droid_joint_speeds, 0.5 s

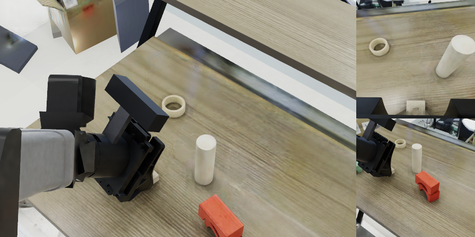R joints 39 73 23 -3 33 37, 241 103 12, 73 -12 -68, -16 -99 0, 29. Camera -18 -200 621, 49 42 -76, 65 -76 0

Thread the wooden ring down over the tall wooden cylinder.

[-0.01, -0.17, 0.16, -0.23, 0.00, -0.02, 0.41]
